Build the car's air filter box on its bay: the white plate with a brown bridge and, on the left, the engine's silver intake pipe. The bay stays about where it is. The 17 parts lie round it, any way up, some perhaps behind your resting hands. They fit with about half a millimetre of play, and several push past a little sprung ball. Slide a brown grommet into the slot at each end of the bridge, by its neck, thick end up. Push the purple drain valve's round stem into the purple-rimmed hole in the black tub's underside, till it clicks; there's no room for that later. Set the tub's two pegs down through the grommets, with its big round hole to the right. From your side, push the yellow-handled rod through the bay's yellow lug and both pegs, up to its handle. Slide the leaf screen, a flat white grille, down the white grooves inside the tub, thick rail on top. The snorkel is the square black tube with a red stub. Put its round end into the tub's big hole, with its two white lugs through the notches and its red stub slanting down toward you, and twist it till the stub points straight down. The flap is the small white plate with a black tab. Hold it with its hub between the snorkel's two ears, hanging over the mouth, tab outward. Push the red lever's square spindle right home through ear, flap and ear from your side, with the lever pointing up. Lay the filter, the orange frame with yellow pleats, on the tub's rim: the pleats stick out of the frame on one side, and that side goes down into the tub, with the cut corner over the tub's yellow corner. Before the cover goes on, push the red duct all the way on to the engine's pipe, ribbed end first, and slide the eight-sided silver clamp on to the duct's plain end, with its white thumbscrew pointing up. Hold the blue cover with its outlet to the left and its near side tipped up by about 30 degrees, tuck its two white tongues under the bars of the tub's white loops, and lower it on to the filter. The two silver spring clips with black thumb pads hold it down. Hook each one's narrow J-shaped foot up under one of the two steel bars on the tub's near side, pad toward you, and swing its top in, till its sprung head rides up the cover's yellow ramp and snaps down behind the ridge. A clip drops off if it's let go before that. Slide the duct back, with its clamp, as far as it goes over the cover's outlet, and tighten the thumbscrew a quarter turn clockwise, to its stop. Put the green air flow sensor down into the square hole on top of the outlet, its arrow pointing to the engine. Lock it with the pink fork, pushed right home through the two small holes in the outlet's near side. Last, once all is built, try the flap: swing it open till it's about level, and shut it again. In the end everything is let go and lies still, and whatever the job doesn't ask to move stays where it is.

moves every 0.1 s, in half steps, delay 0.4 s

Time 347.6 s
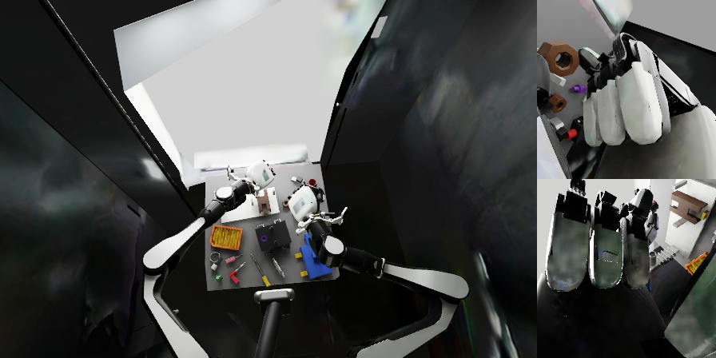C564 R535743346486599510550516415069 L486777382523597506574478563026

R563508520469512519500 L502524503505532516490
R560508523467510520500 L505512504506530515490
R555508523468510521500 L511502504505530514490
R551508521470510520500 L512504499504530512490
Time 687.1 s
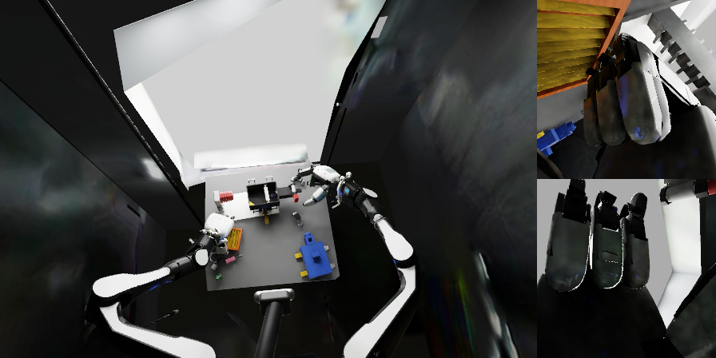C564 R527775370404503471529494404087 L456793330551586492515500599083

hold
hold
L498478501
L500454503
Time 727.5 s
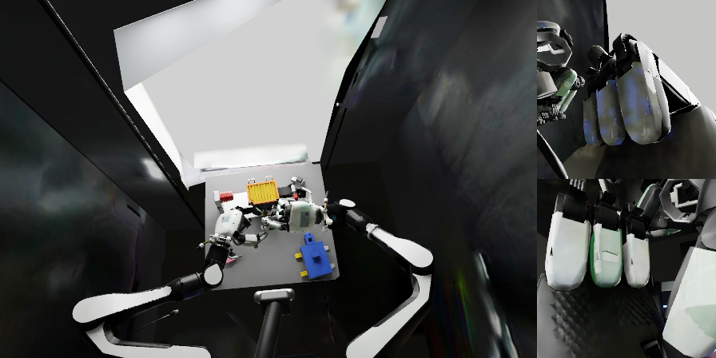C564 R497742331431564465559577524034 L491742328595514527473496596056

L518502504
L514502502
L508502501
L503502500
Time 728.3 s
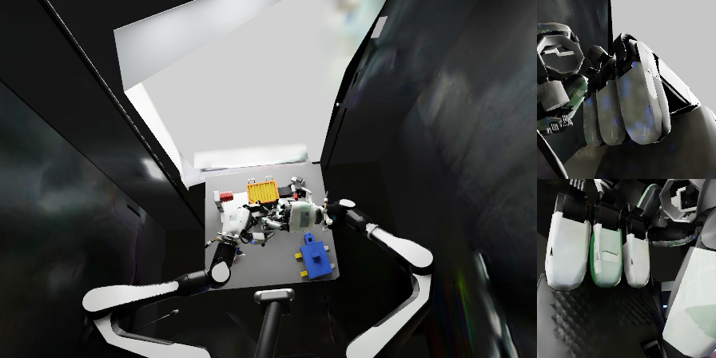C564 R497743331431564465559577524034 L496743329596514526474496597056

L500500503500500500462
L500500503500500500462
hold
hold
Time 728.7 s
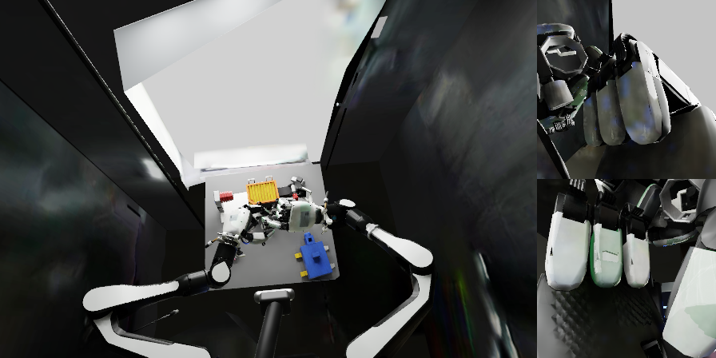C564 R497742332431564466559577524034 L496743329596513526474497597043

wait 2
R500498500502500499527
R499498498502500499527
R499500498500500500523
R499500498500500500514
R497502500500500500510
R497502500502500499507
R497502500502500499506
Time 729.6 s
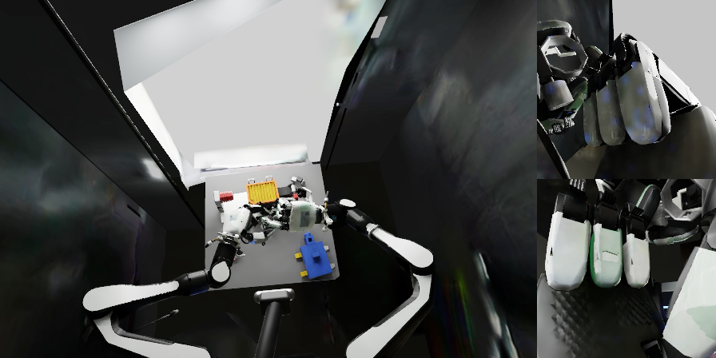C564 R498742332431564466559577524046 L496743329596514526475497597043

R497502500502500499505
R497502500502500499505
R512492506502500499505
R524480512500500500505
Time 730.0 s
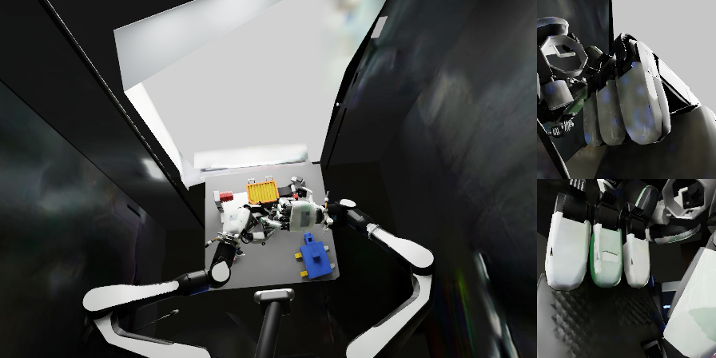C564 R498742332431564466559577524050 L496743329596514526475497597043

R533472517502502499505
R535470523503504500505
R523482518503504500505
R510494510
R501500504
hold
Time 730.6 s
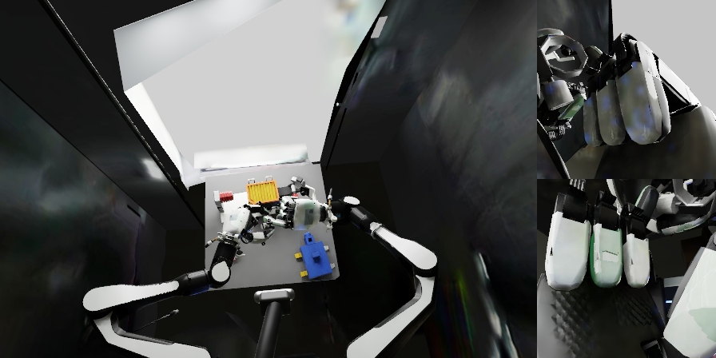C564 R501739332432563464559577525051 L496743329596514526474497597043

hold
R501500504
R501500504
hold
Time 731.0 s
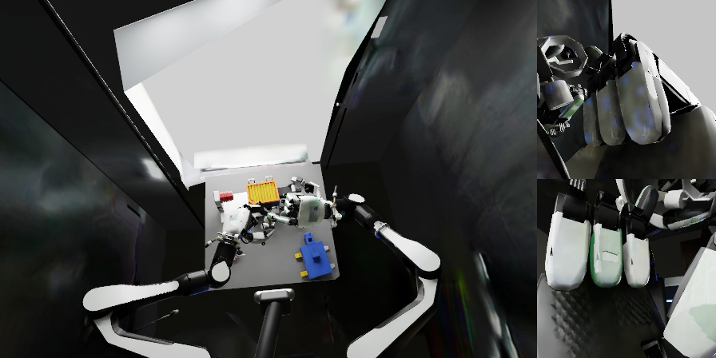C564 R503737334431564465559577525051 L496743329596514526474497597043

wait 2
R506494511506510495500 L481508522500500510490
R513488518513520490500 L463518543497498520490
R515486514511516492500 L464514542496496515490
R513492518510516490521 L466514548496498515490
R508496527512522489521 L468522557494504522490
R506498521508516491516 L475516549495502516490
R502502519508516491511 L471512552496500515490
R498504527512518489508 L470518553496502521490
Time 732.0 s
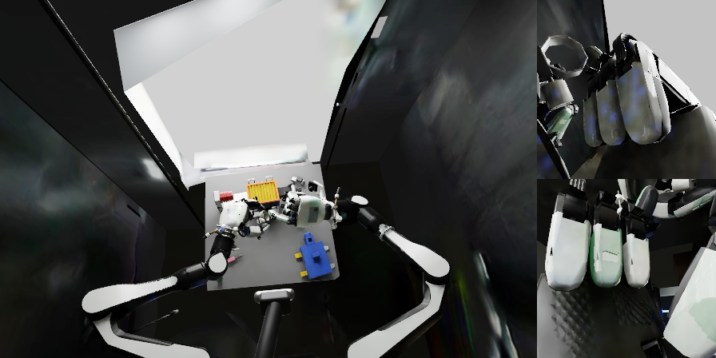C564 R505736337432570478566571523056 L491747336593527525476495597043

R497504522510516490506 L475516549495502516490
R492506526510516490505 L468516554496498518490
R489512528510520490500 L464522555494500522490
R488510524508516491500 L472518546495500516490
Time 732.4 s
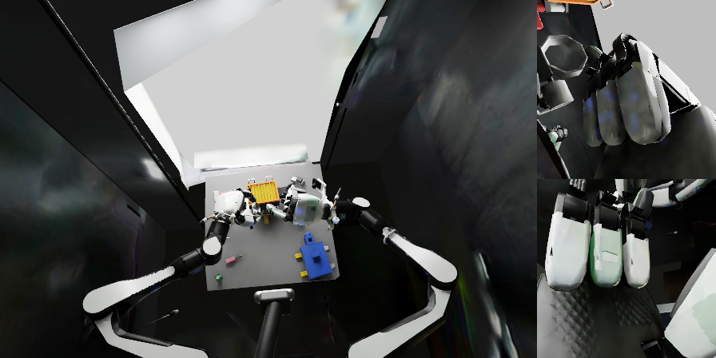C564 R505736342435576491573565520068 L484751346588542522478495598043

R485512524508516491500 L470522543496500518490
R484512532510518490500 L465530539495502524490
R487512522506514491500 L473524533495502516490
R487510520507514492500 L477524522495500514490
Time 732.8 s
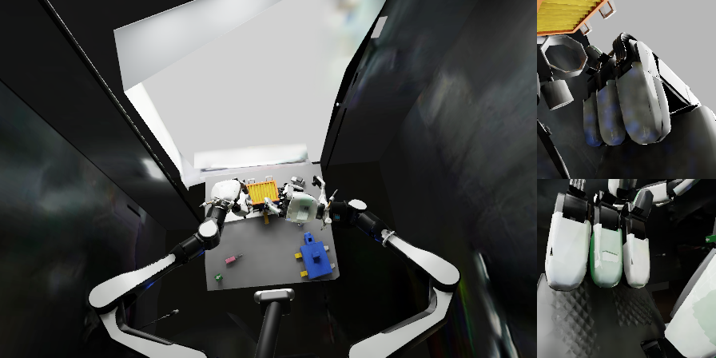C564 R504738347440580504579559516068 L477754354581554521479494598043

R488510521508514494500 L477526512495500514490
R489512518505512494500 L479526508497500512490
R488510514504510495500 L482524506496500511490
R490506513505510494500 L490514503498500507490
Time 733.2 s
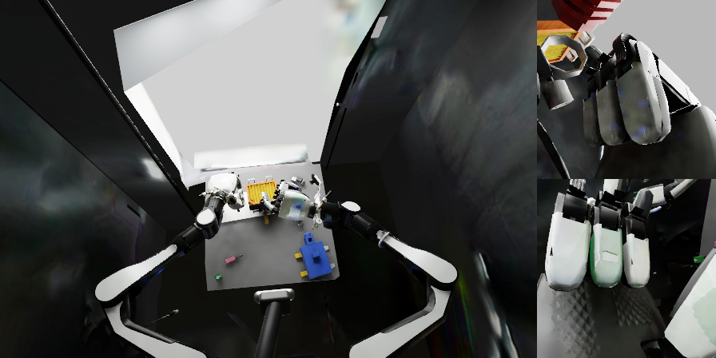C564 R502740353447583517585552510069 L470760361572567518481494598043

R491504512505510494500 L498504501
R491504512504508495500
R491506512504508495500
R492506513505510496500
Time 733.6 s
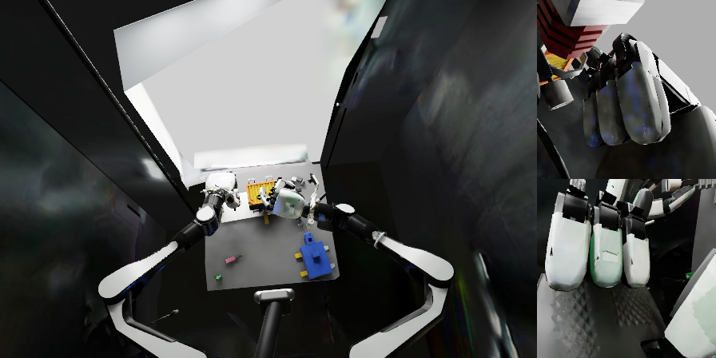C564 R501742357453584525588548505069 L466763362567572517481495598043

R493504508503506498500
R496504501
R501504502
R503504500
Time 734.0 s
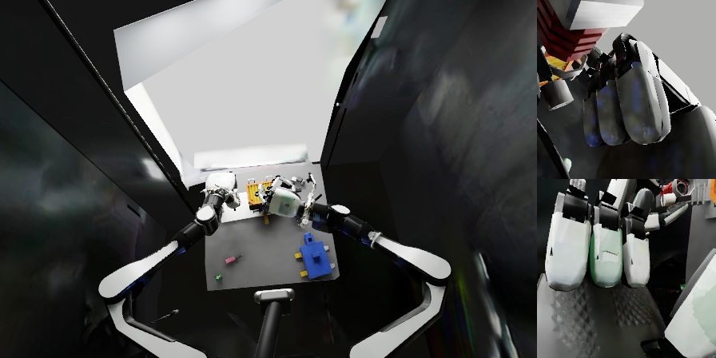C564 R500742360458585532590544501069 L467763362567572517481495598043

hold
hold
hold
hold
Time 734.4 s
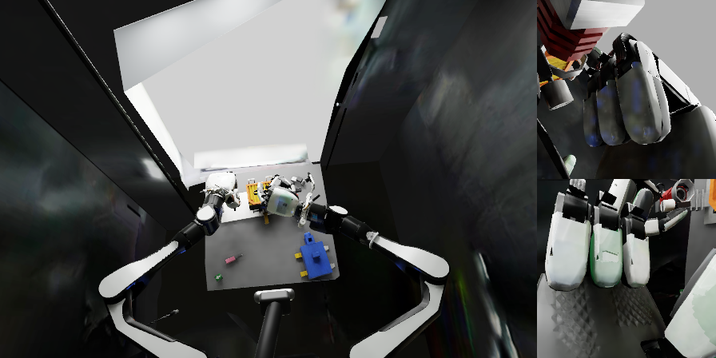C564 R500742360458585533590544500069 L467763362567572516482495598043

L493502500
L487502500
L484502499499498498490
L486502498
L484504499497500500490
L492502499
L500498500
hold
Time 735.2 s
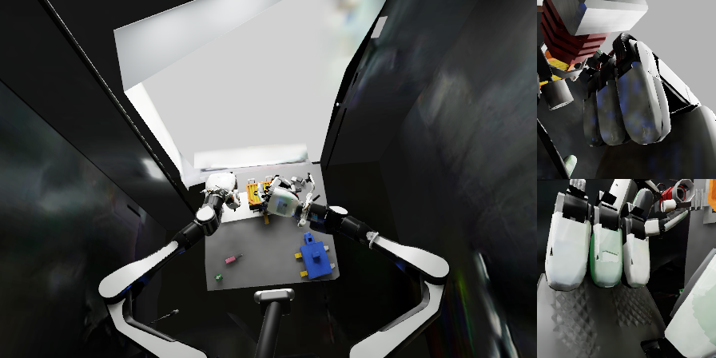C564 R500743360458585532590544500069 L466764362567572516482495598043

hold
hold
hold
L498498501500498497490
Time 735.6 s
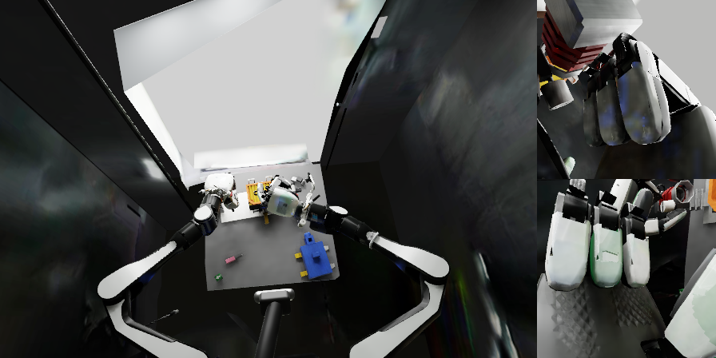C564 R500743360458585532590544500069 L465765362567572515482497598043

L496496501
L491496502
L490496500
L492500496
L492502493497502500490
L488502494
L485500496
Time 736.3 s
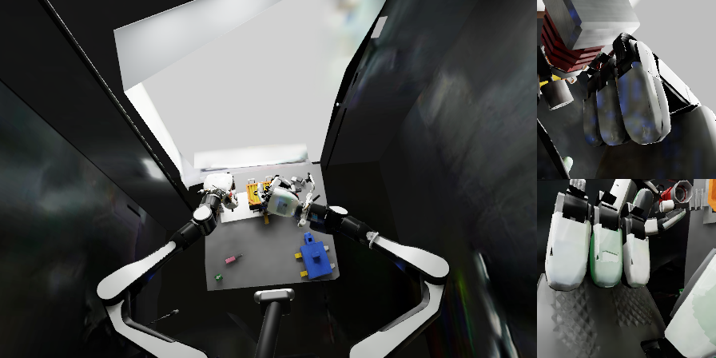C564 R500743360458585532590544500069 L464764362568572515481497598043

L485500496
L486500498
L493500500
L498498501502498499490
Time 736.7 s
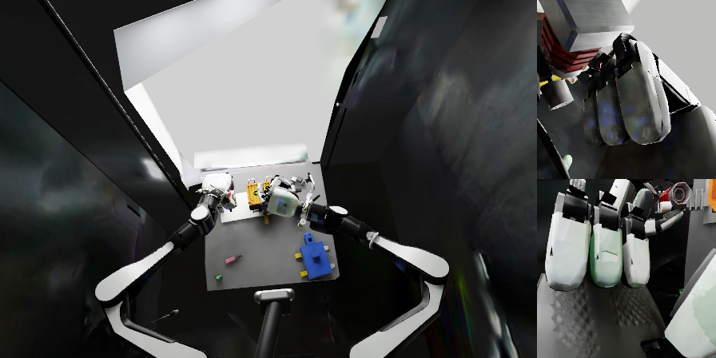C564 R500743360458585532590544500069 L463764361568572514482498598043

hold
hold
hold
hold
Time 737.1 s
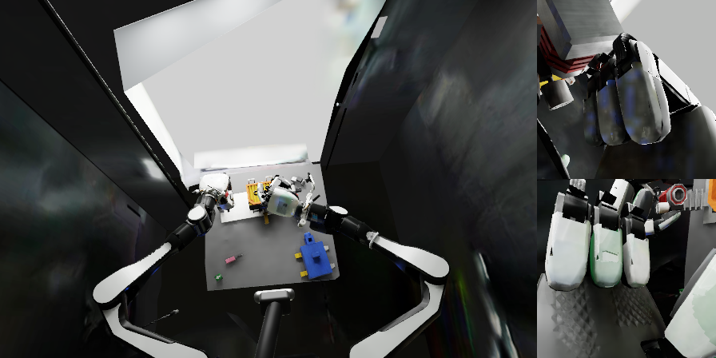C564 R500743360458585532590544500069 L461764361569571514481498598043

L496500498500500500507
L493502498500498500500
L502502499
L510504497
L510504497500502500500
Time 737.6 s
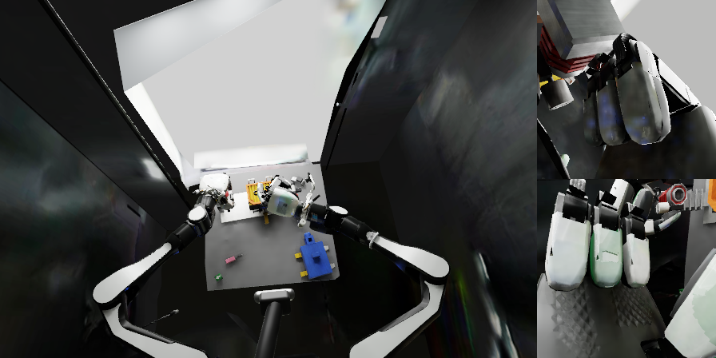C564 R500743360458585532590544500069 L461764361569571515481498598043

L504502499
L500500500
hold
hold
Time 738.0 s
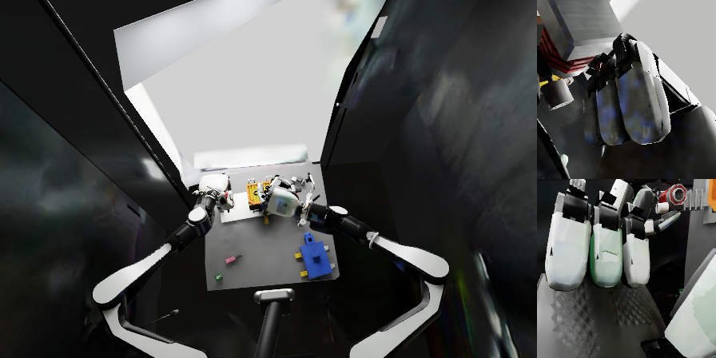C564 R500743360458585532590544500069 L461764361568571516480497598043

hold
hold
L503500500500500500526
L503500500500500500526
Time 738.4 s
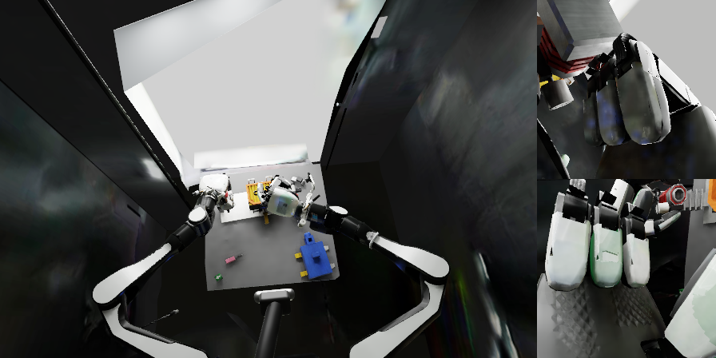C564 R500743360458585532590544500069 L461764361568571516480497598043

L500500500500500500517
L498500501500500500511
L498500501500500500507
L500500500500500500506
L498500501500498500505
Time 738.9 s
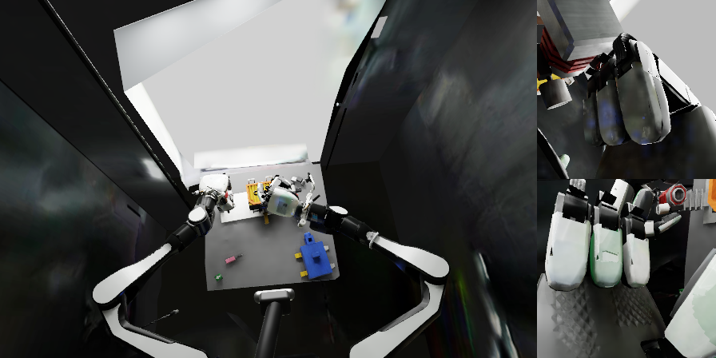C564 R500743360458585532590544500069 L461764361568571516480497598055

hold
L485486496
L470474493
L464464495
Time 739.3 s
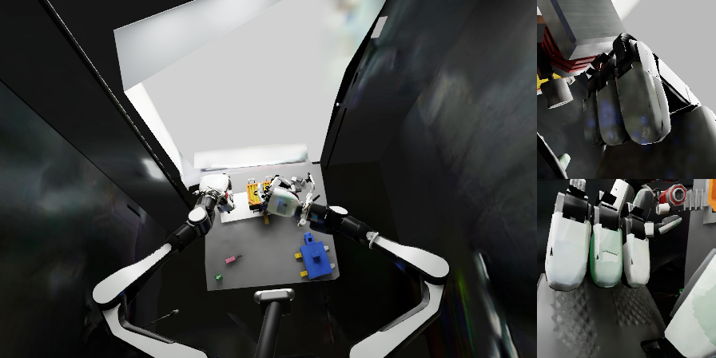C564 R500743360458585532590544500069 L461764361569571515481498598058

L458464497
L473478498
L490492500
hold
hold
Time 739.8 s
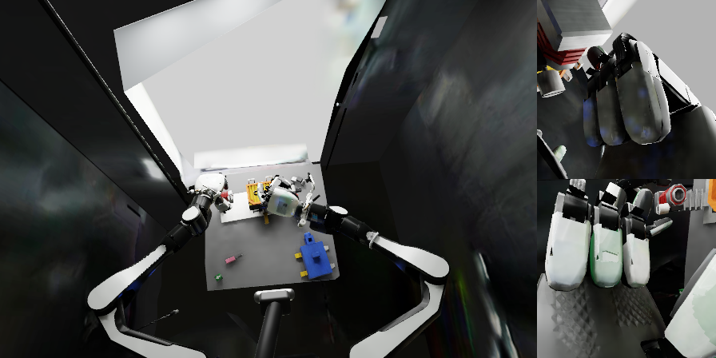C564 R500743360458585532590544500069 L457760360568572514481498598058

hold
hold
R523500498493512498500 L510478490508506497500
R546500495485524494500 L520458477514510492500
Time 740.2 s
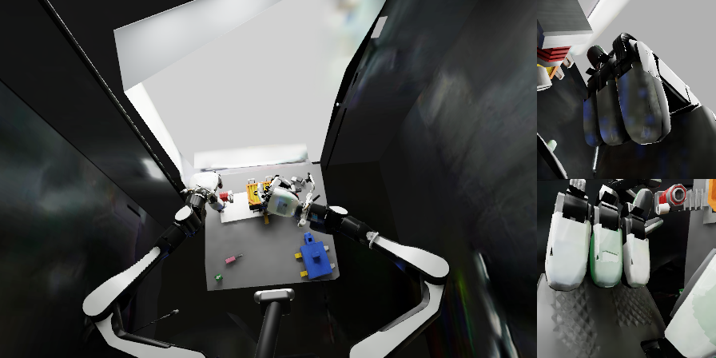C564 R500743360458585532590544500069 L454758360569571516479498598058

R562502496481530492500 L534464469515520494500
R566500498482530493500 L534478469516526498500
R566504498481530494500 L543488470513530500476
R564504495480530493500 L550494467512534503476
R562502496480528493500 L560498470510534500484
R560500497481526494500 L567502469508536501494
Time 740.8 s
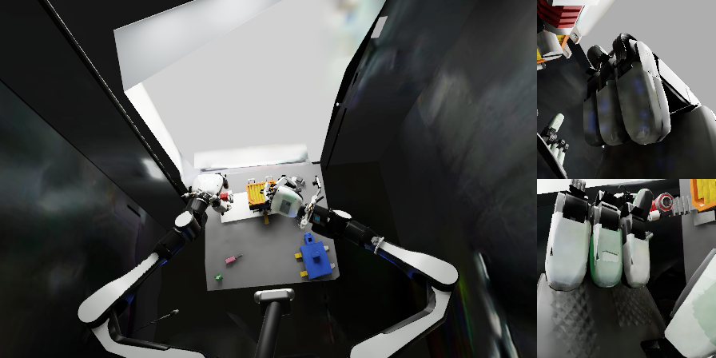C564 R509744359467590529590539481069 L461752355574566514491488599058

R543500500489518496500 L547504479504524502500
R546500501488520497500 L546506481504524502500
R553504497482524496500 L554508479504528502500
R563502497478526497500 L563512475502534503500
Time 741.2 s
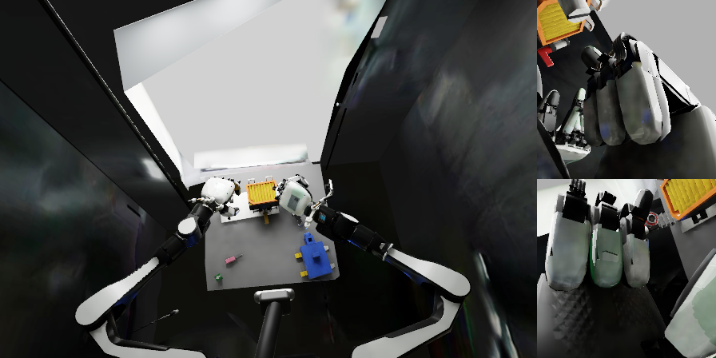C564 R520745358475595521586531459069 L471751350575566503513481597038

R569504498476528498500 L571512471501536502500
R564506495471528505500 L571514471501536502500
R564504499474526499500 L571516471502536503500
R540502500484518502500 L545512483501522502500
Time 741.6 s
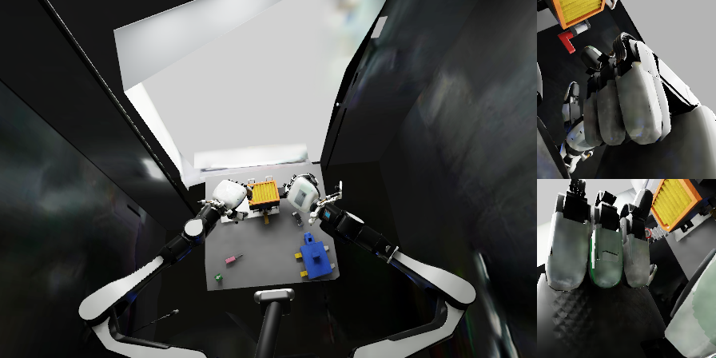C564 R530745359482597515580523445069 L482752345574567490531479593038

R537502499484516502500 L548512484501522502500
R546504498478518504500 L556516481500528503500
R536502501484514502500 L540514487498520501500
R534502499482514503500 L548516481500524503500
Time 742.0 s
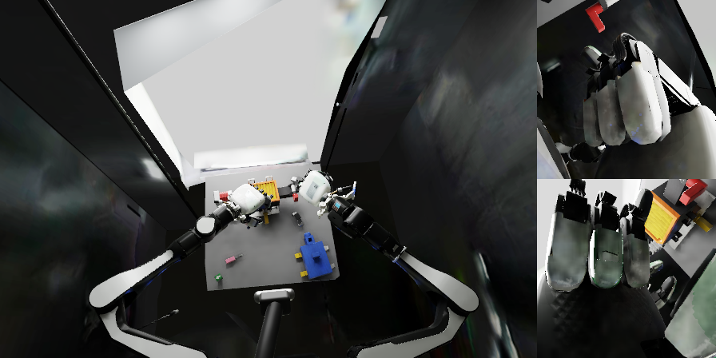C564 R540746358482598502569514429069 L495754339569567474551479584038

R538502497476516505500 L558520477499528506500
R527500499484512505500 L542516486501520504500
R531502501484512505500 L550514483501524504500
R539504498476516508500 L560516477499528506500
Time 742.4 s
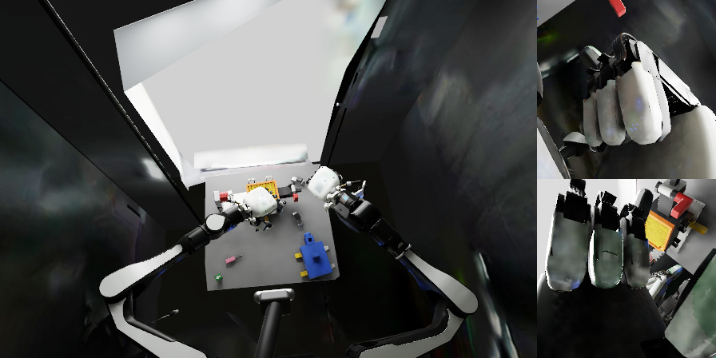C564 R546747358480598493563507423069 L501756337564569466562480576038

R530502500483512508500 L542514489502520506500
R531500501483512508500 L550516483499522506500
R535502496477514510500 L558522477497528510500
R527500499484510505500 L542518489500520507500
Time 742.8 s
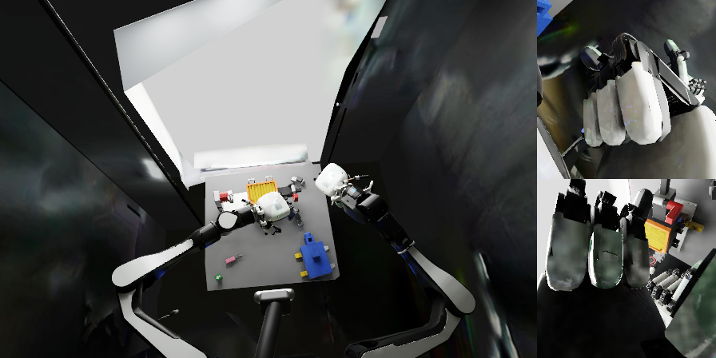C564 R553747357474594480555497416069 L511760332554571455575483564038

R528502501482512506500 L548520481500522507500
R532502499476514511500 L553526475498526511500
R536502501474516515500 L558538474498530517500
R536502501475514514500 L557538469498528517500
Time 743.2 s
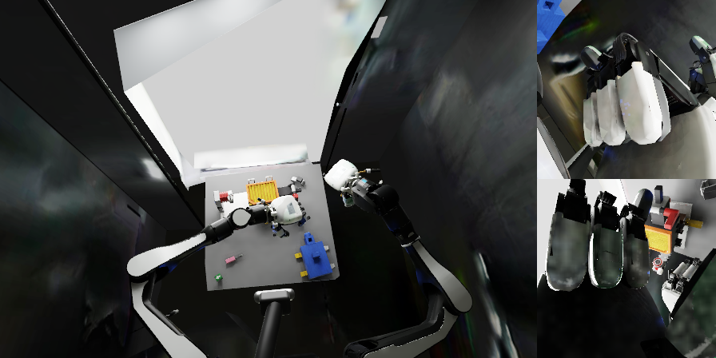C564 R560748357469591471548489413069 L520763329543573447585487551038

R526500501482510509500 L547530472498522511500
R510500500491506504500 L534528479498514507500
L526526485496508505500
R494498499 L519526488498506507500
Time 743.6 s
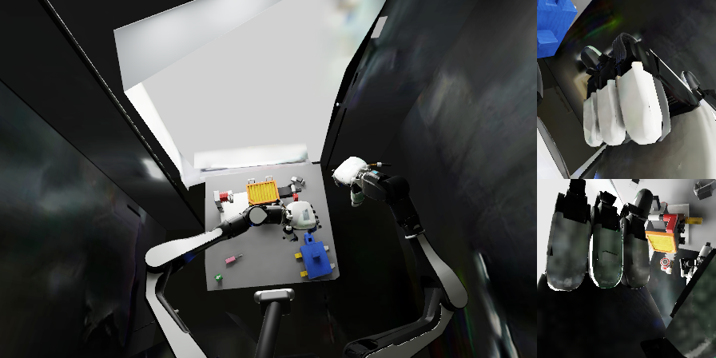C564 R565748356460583462542480412069 L527768325529575440592495539038

L516522491496504505500
L512516493
L512514493500502503500
L511514494500504503500
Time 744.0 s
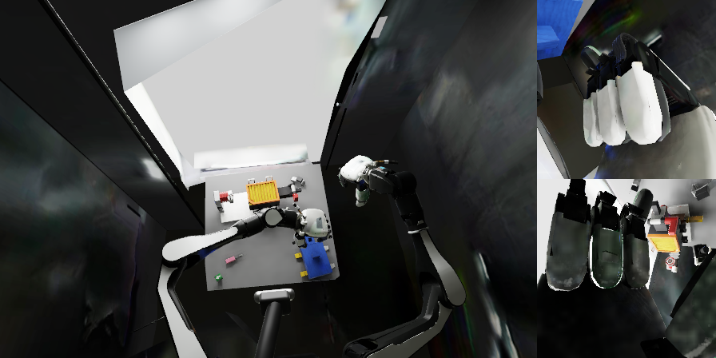C564 R568748357456580459539476411069 L534774320519575436596501529038

L509514496
R499500498 L509512496497502502500
L506506498
L504500502
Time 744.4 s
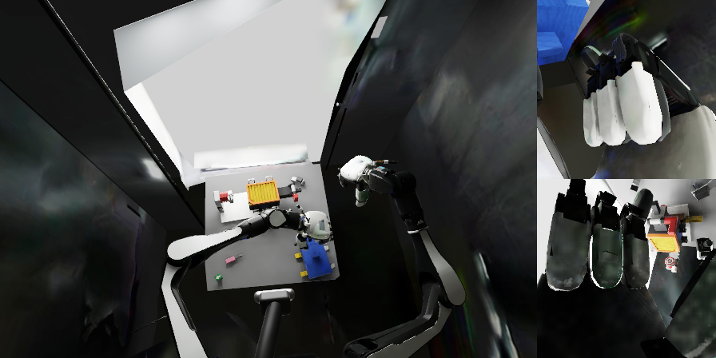C564 R568748357456580459539475411069 L536776319516574435596503528038

hold
hold
hold
hold
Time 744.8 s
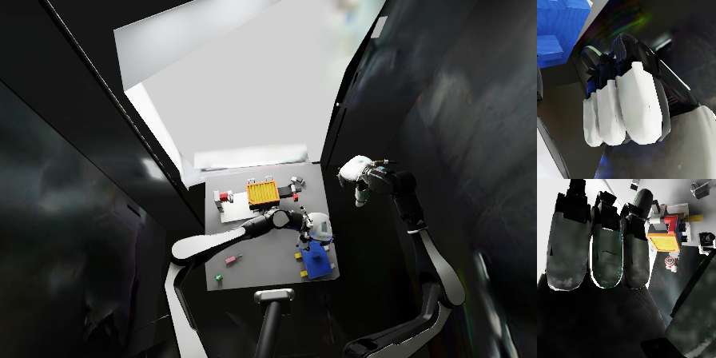C564 R568748357456580458539475411069 L537778318514574434596505526038

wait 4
L498510491
L498518481
L502520479
L505516476502502499500
L508512484
L506508488502502499500
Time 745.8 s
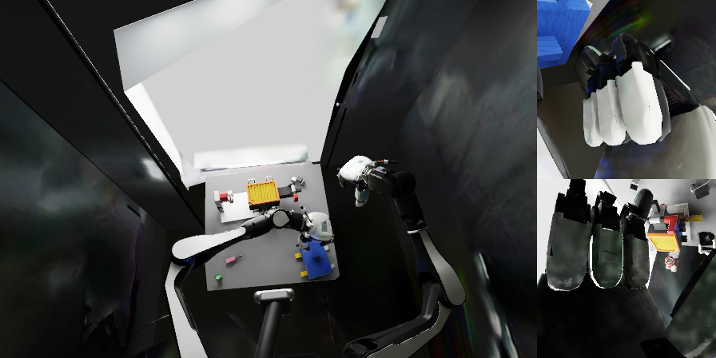C564 R568748356456580458539475411069 L537779318515574434596505528038

L504508489
L503510490
L503512488
L503508490
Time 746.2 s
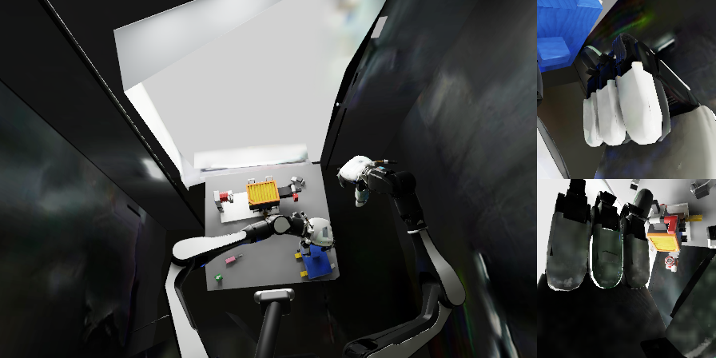C564 R568748356456580458539475411069 L538781314515574434596504527038

L502504496
L501498502
L500498503500500500464
L500500500500500500464
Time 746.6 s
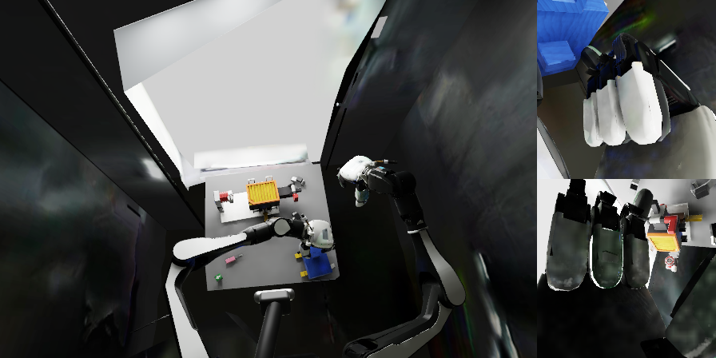C564 R568748356456580458539475411069 L538783313515574434596504527038

L500500500501500502480
L500500500501500502481
L502500499502500499481
hold
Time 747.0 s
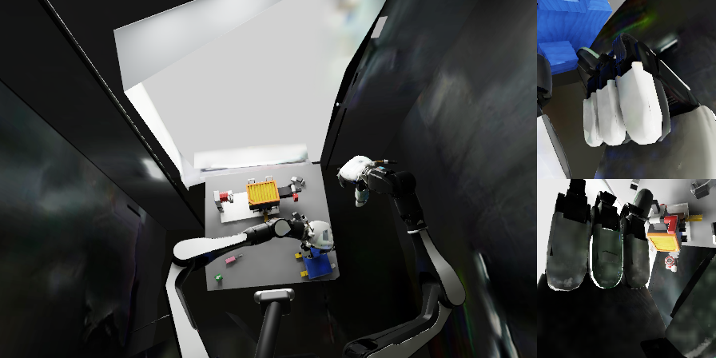C564 R568748356456580458539475411069 L538783312514574434596504526024

hold
hold
hold
hold
